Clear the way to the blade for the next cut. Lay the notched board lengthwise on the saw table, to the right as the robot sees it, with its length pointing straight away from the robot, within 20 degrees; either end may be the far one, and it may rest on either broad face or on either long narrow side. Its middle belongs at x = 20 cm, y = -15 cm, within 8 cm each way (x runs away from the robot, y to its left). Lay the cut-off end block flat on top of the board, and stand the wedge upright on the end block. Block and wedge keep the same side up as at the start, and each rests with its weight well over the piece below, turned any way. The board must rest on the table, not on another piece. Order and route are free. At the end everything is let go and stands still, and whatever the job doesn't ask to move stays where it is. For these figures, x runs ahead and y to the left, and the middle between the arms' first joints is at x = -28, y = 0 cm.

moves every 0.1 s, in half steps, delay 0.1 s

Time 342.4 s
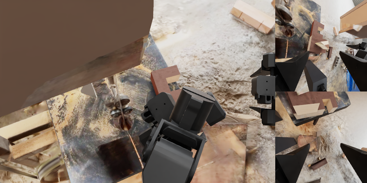C566 R581674324468590531503469595085 L526654298525579556577449537085

done
